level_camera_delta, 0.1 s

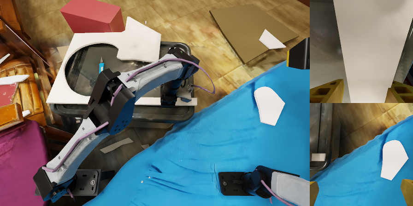R 365 245 220, -2 88 47, 100 2 1, 94. L 48 562 269, -14 99 -6, 0 -6 -100, 42. Camera 1059, 0 91 41, 100 0 0

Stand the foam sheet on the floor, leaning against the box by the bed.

R500500500500500500501 L502498509505500499458
